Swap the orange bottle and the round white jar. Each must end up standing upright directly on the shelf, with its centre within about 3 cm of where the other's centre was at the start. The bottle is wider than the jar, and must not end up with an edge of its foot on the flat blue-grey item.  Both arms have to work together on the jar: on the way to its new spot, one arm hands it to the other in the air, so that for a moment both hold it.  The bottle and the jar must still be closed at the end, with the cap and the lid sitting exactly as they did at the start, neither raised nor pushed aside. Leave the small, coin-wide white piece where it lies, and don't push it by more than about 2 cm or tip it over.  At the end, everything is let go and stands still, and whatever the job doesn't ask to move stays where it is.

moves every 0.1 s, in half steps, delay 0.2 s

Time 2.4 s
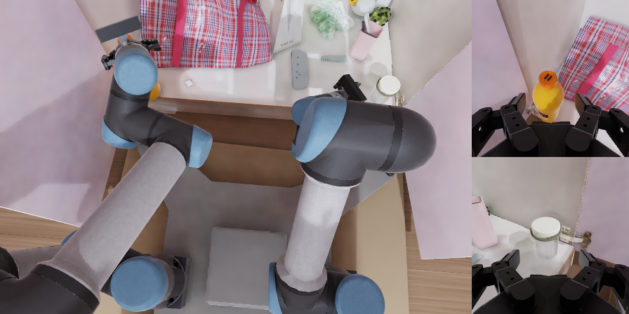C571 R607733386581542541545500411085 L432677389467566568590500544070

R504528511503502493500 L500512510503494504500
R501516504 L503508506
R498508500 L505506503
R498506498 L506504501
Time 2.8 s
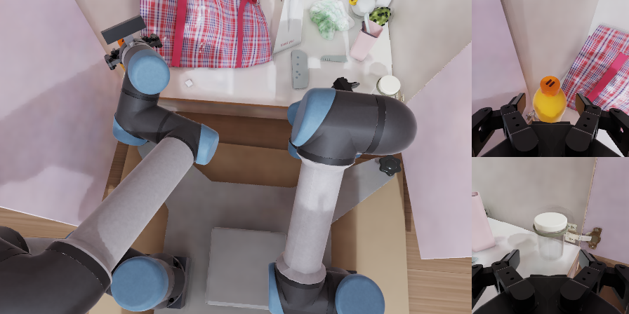C571 R609740391585534541543501410085 L431679392460562568586500551070

R498504498 L506502501
L504502499
hold
hold
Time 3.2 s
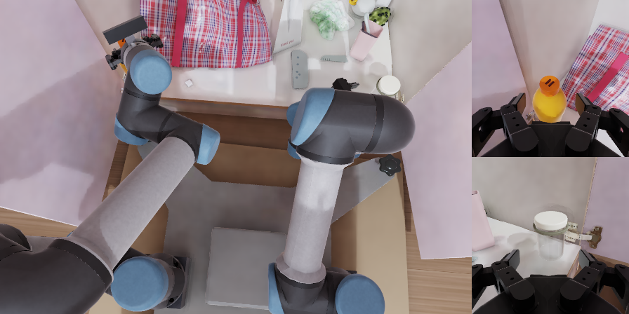C571 R609740391585534541543500410085 L431679393460562568586500551070

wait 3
R509506504 L495506507
R518512509 L491512514
R536524517 L481526530
R552536525 L472536542
R567544532 L463544550
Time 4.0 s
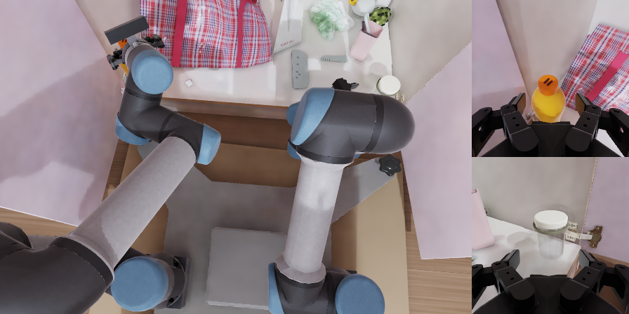C571 R610741391585534541543500410085 L432680393460562568587501550070

R578548536 L458548555
R581546537 L457546553
R581542537 L459544549
R574536534 L463538542
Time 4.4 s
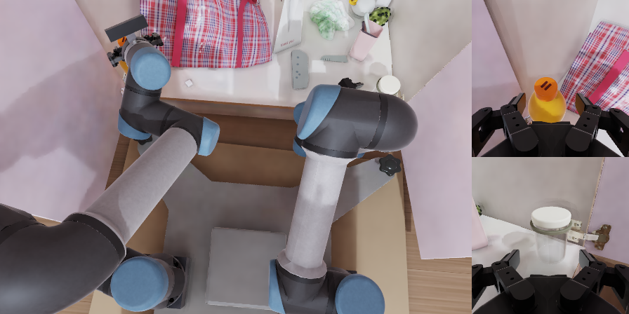C571 R616746394585534541543500410085 L429685399460562568587501550070

R569530531 L466532537
R558524525 L471524528
R551520523 L476518521
R540516517 L480510514
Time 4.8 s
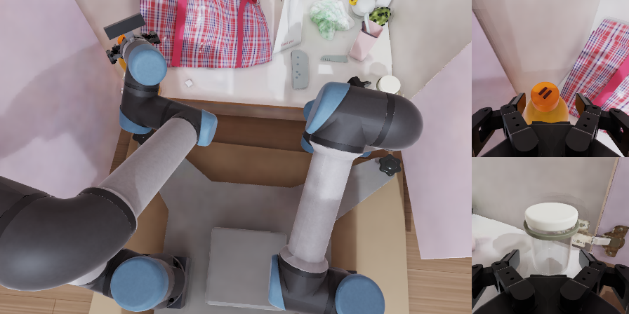C571 R625750398585534541543500410085 L426690404460562568587501550070

R531512514 L483506509
R522508508500500500460 L485502505502498498460
R515504505500500500460 L486500503502498498460
R509502502500500500460 L486500501502498500460
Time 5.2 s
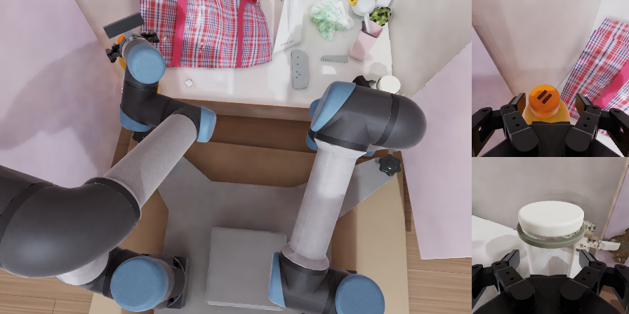C571 R630752400585534541543500410085 L425692406460562568587501550070

R507502503500500500460 L486500501
R504502501500500500460 L488500500500498500460
R504502501500500500460 L490500500500498500460
R504502501500500500460 L494500499500498500461
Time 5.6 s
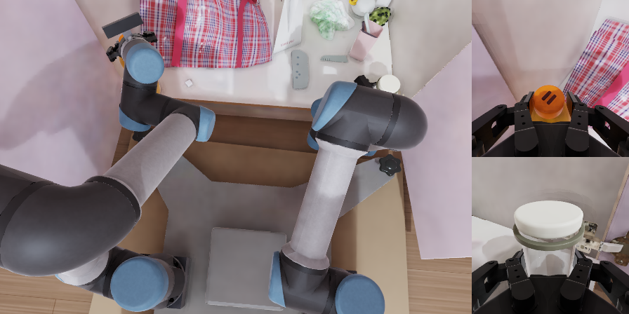C571 R631753401585534541543500410061 L424692406461562568587500550042

R502502500500500500460 L498500500500500500461
L500500500500500500461
hold
hold
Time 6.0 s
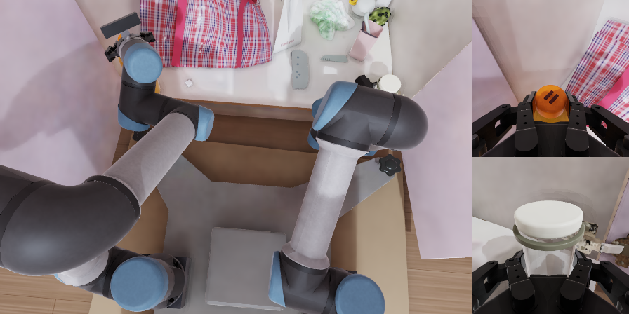C571 R631753401585534541543500410061 L423692406460561568586500551039

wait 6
R498484498 L502488500
R496468499 L502474500
R494430499 L502446500
R492394502 L504416499
R485356497 L535398501502508500490
R480330492502496500490 L567390501502514500490
R461314467502486500490 L621412503502526500490
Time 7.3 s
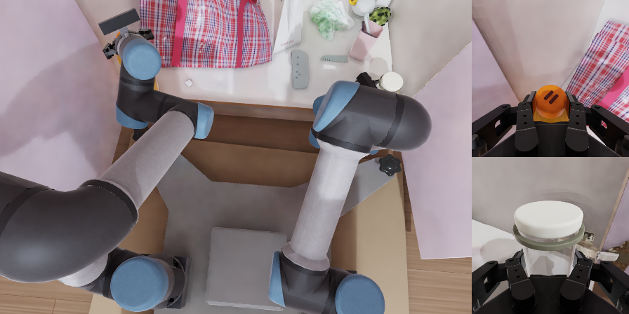C571 R631747401585535540543500410061 L423688406460562567586501551039

R444306444502476500490 L667434502502538500490
R424308415502464500490 L700456502504546497490
R408310394502456500490 L720472500504550497490
R399314377502450500490 L732480498504554497490
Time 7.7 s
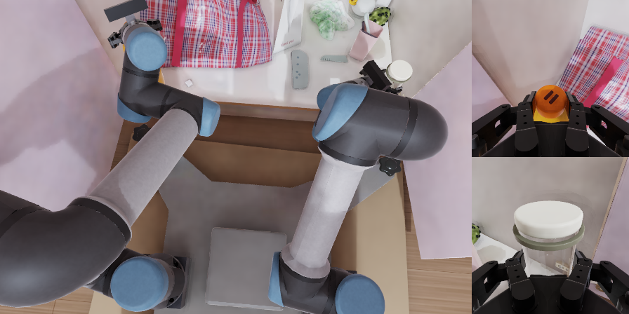C571 R628727398583535544547500412061 L434679406465562570590502543039

R394316366502446498490 L735486495504556497490
R392316364502444498490 L739490490504558497490
R394314364502442498490 L738492488502560498490
R396308372502440500490 L740494486502564498490
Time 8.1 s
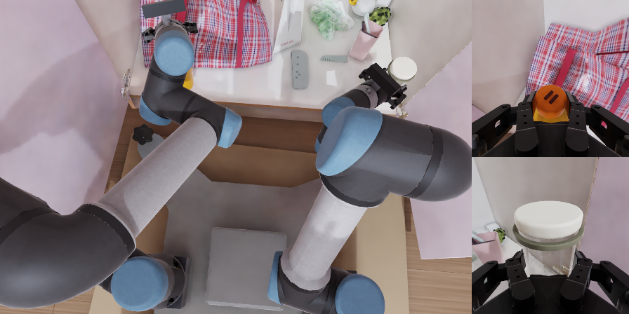C571 R615702383570535562566500425061 L463677406484562576598501520039

R399304377502438500490 L741494484502566498490
R403296389502436500490 L741496482502566498490
R406292396502434500490 L741496480504568497490
R411288407502432500490 L741496480504568497490
